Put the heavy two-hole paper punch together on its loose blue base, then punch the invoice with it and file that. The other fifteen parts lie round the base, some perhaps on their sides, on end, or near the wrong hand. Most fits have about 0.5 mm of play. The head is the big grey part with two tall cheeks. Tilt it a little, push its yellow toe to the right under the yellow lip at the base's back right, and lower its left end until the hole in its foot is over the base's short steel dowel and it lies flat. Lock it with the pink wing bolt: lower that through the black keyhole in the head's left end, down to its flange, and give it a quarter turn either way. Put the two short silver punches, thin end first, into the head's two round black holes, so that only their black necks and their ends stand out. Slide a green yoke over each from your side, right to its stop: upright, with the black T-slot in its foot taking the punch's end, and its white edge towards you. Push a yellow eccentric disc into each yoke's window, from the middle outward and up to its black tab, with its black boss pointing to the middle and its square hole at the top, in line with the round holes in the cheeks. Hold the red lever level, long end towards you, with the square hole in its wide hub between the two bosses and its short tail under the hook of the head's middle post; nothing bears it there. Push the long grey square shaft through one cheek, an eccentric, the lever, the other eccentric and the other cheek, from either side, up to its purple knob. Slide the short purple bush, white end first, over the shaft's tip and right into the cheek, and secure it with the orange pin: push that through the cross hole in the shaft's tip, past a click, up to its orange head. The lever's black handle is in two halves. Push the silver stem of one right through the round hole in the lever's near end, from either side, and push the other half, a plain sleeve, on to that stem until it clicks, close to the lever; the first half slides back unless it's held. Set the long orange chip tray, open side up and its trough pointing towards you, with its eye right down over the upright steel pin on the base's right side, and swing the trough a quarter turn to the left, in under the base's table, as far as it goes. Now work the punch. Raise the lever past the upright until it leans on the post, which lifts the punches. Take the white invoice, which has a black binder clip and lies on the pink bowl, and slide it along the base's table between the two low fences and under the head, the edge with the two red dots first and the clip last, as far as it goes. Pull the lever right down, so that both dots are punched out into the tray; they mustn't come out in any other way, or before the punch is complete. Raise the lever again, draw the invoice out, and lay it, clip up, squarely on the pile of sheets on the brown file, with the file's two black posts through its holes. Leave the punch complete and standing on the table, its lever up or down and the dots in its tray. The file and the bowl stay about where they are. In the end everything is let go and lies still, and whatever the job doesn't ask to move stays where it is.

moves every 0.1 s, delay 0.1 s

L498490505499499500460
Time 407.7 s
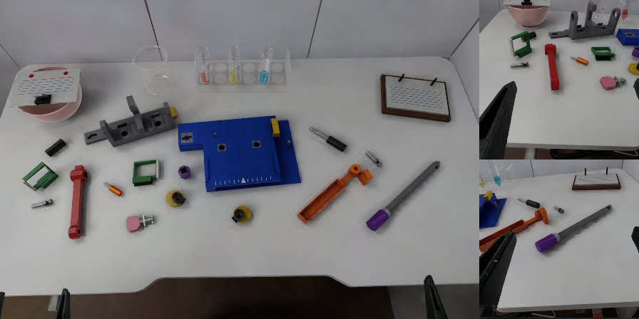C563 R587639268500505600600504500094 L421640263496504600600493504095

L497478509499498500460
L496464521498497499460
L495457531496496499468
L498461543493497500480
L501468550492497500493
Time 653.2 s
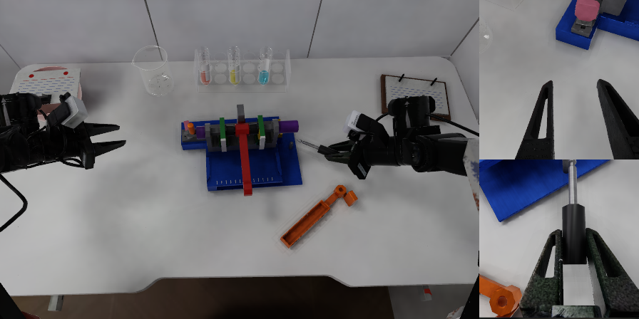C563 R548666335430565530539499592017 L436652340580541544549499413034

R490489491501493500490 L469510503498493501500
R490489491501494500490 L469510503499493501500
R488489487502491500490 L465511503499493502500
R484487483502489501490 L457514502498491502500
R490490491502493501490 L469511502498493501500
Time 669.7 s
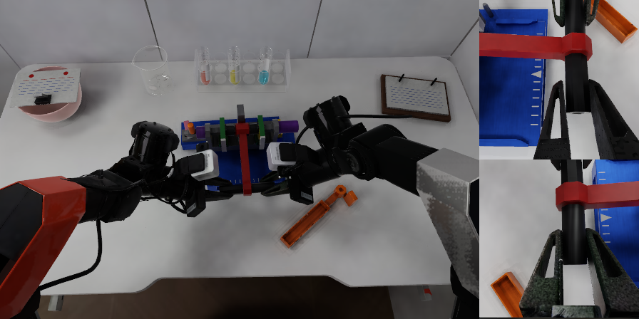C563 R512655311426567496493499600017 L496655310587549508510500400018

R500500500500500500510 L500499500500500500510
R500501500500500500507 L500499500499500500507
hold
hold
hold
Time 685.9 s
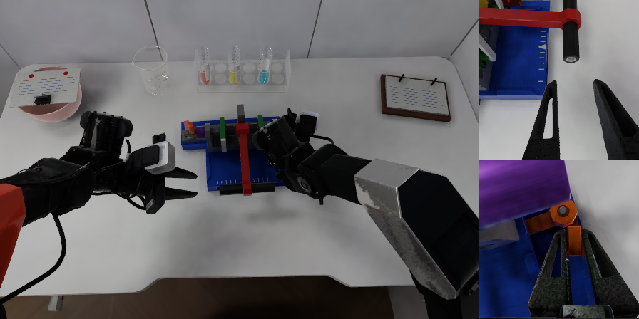C563 R531669340514575564597501477010 L480646309587548508509500400028

hold
hold
hold
R500500500500501500516
R500500500500500500516
R500500500500498499513
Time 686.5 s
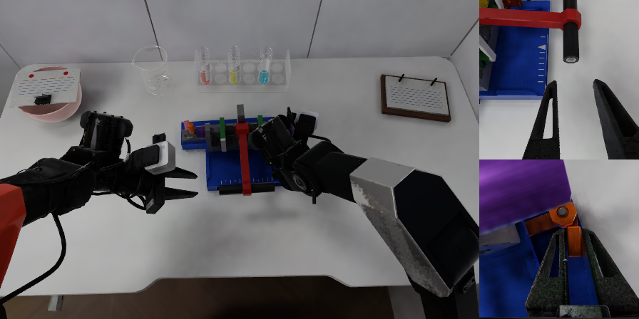C563 R532668340516575564597501475023 L480646309587548508509500400028

hold
hold
hold
hold
hold
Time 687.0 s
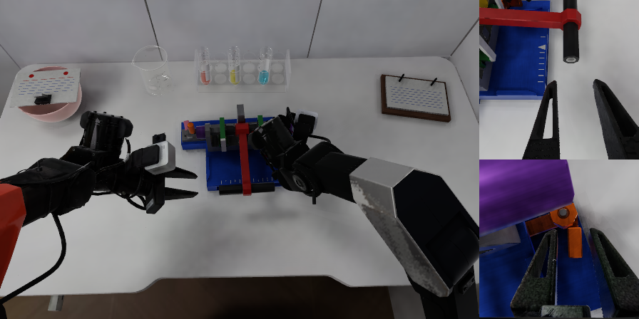C563 R532669340516575564597500477025 L480646309587548508509500400028

hold
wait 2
R499495497
R498491495
R496485490
R494481486
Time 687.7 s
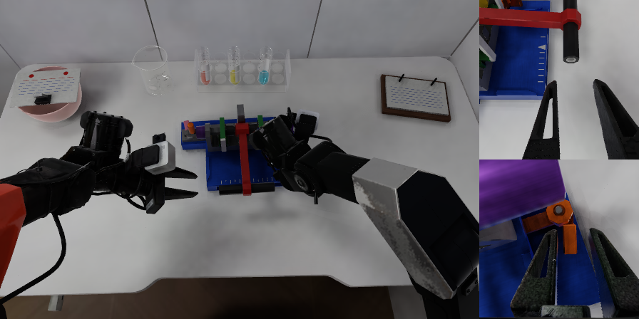C563 R532667338516576563597499477025 L480646309587548508509500400028

R491478482501502503511
R491477480502504505511
R490476475502506509507
R490474471503509512500
R490474470503510513500
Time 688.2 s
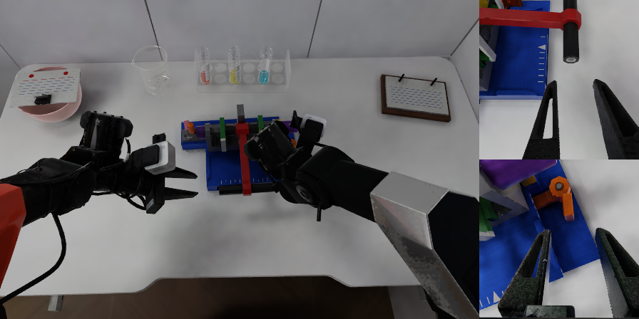C563 R529656328514576563594511466036 L480646309587548508509500400028

R489476470503510513500
R490478472502510513500
R490479473502509513500
R490481476503510513500
R489483478503510514500
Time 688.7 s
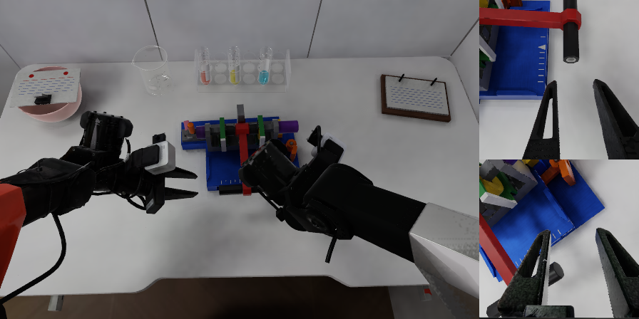C563 R526647315508577563580533449036 L480646309587548508509500400028

R490487480502510513500
R491489482502510513500
R490492486503510513500
R490494488503510513500
R491498491503510513500
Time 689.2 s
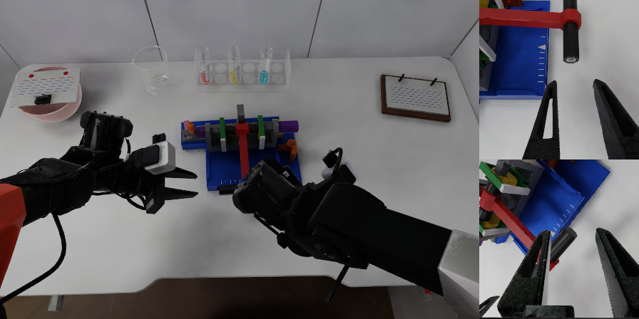C563 R522642307503576565558552437036 L480646309587548508509500400028

R491500493503510513500
R491503495502510513500
R491506497502511513500
R491509499502511513500
R492510501502510512500
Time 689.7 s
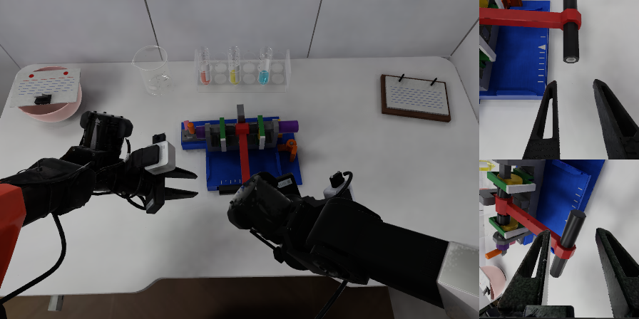C563 R518643306497574567530565430036 L480646309587548508509500400028

R495507500501506507500
R496507501501504505500
R495507501501505506500
R495509501501506506500
R495508501501505505500
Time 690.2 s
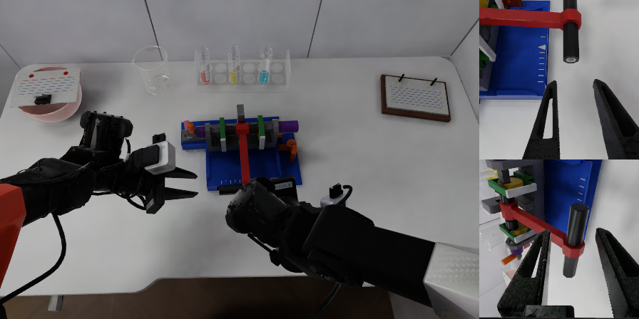C563 R516646307495572569514569429036 L480646309587548508509500400028

R495508501501505505500
R496508502501505506500
R497506501500503503500
R499504499
R499501499
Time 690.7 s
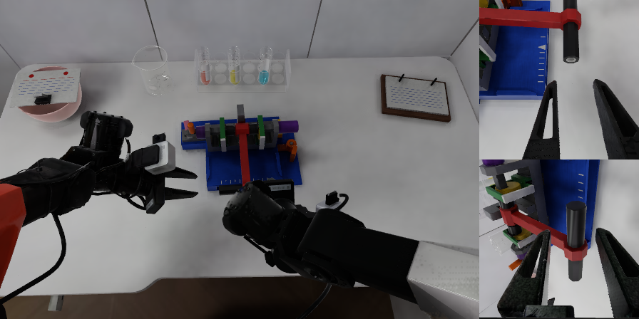C563 R515648307495571570505570429036 L480646309587548508509500400028

hold
hold
R498501500
hold
hold
